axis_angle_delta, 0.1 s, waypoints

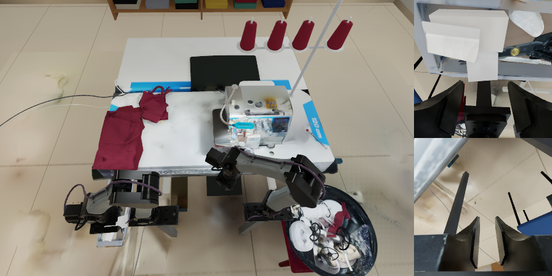R 109 -62 56, 8 -8 -99, -64 -77 1, 24. L -7 406 1, -1 14 -99, 100 6 0, 68. Camera -179 42 971, 51 -3 -86, -4 -100 2

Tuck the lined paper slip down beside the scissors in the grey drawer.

right position: -0.1 0.1 0.0; rotation: 0.08 0.38 0.92 0.5; gripper: 2.4
left position: -0.4 0.4 -2.6; rotation: 1.00 -0.01 0.06 2.6; gripper: 6.9
